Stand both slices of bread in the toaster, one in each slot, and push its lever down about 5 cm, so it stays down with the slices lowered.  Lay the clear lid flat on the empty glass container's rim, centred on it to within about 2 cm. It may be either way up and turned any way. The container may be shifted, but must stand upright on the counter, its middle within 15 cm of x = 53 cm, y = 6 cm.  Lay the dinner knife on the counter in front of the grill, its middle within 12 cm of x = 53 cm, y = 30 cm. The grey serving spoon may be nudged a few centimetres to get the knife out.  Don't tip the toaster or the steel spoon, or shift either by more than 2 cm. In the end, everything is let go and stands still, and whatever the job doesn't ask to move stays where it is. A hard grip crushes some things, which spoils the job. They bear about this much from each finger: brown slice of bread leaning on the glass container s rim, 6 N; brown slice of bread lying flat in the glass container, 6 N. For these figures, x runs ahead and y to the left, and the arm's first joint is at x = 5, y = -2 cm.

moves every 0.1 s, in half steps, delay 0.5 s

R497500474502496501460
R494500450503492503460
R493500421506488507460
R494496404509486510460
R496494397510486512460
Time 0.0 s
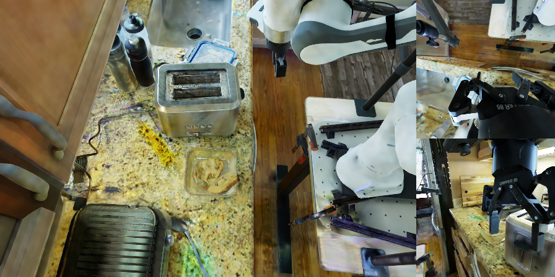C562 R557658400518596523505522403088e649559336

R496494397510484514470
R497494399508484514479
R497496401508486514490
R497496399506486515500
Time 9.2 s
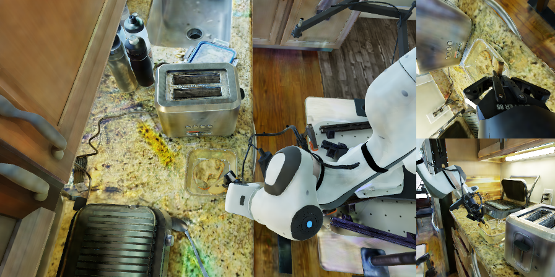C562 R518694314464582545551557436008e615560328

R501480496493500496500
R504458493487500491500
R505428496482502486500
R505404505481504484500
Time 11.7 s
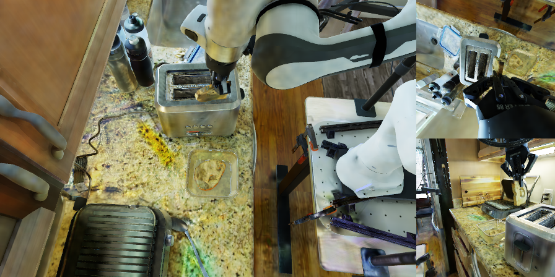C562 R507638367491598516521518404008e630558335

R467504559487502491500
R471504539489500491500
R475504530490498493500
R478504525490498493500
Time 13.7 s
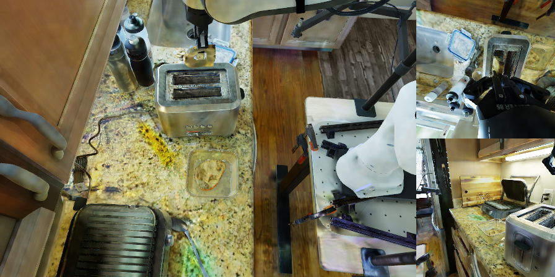C562 R499639395498600508512508401008e611562344

hold
R503498497
R503498497
R505500496
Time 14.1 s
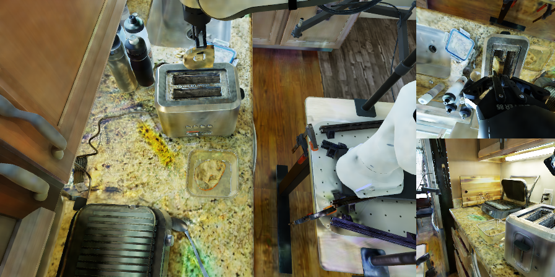C562 R498639395499600505514505401008e609563345

R505500496
R505500496
R505500496
R505500496
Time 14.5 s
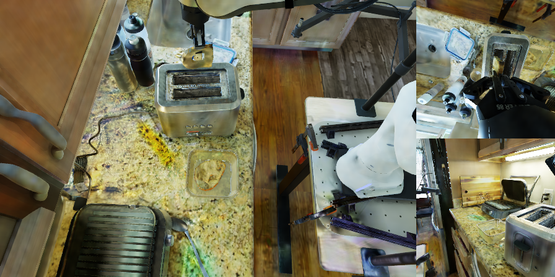C562 R497639395500600505514505401008e608563346

R505500496
R505500496
R505500496
R503500497
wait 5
R497520488
R498540478502502501500
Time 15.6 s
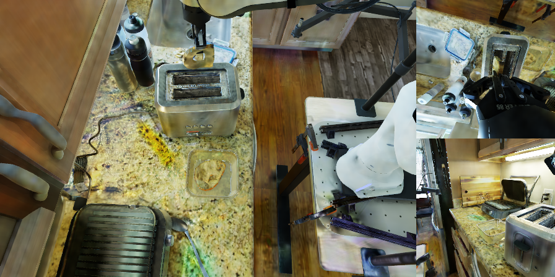C562 R498639395500600504514504401008e608563345

R497564476
R497578480
R497580490
R498574499
R495560504
R491550505
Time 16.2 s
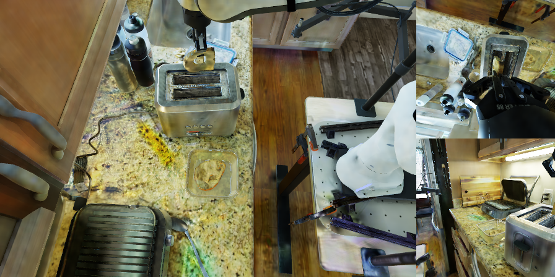C562 R498642393500600504514504401008e609563345

R489544505
R487538506
R485534506
R486528508
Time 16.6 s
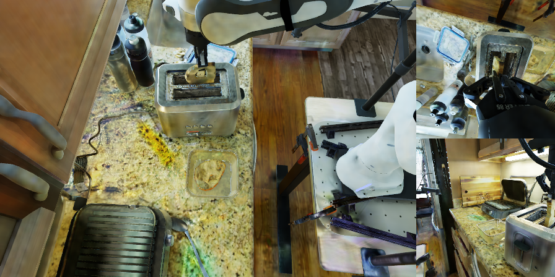C562 R499653390500600504514504401008e608563345

R486526508
R486526508
R486528508
R486522508
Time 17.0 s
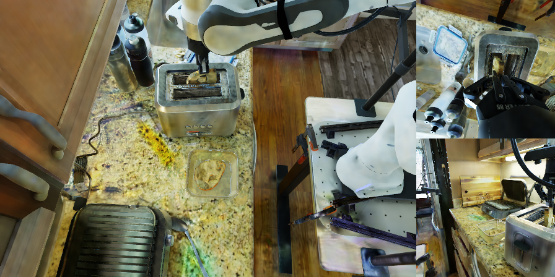C562 R500659390500600504513504401008e608563345

R486516508
R484510509
R484508509
R487508506
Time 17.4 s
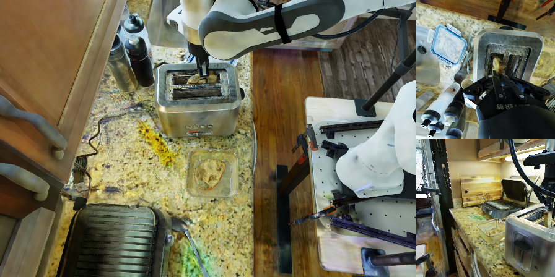C562 R500662390500600504513504401008e607563345

R491506505
R493502504
R495498505
R497496505
